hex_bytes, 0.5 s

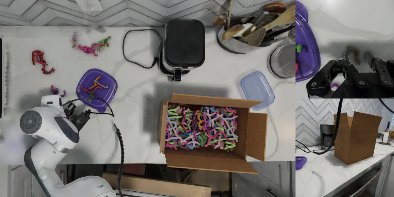R -329 956 -52, 0 100 0, -63 0 -77, 44. Camera 967, 3 100 3, 100 -3 0

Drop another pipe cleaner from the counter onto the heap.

81A80A7FC7F27FF7FAFFF
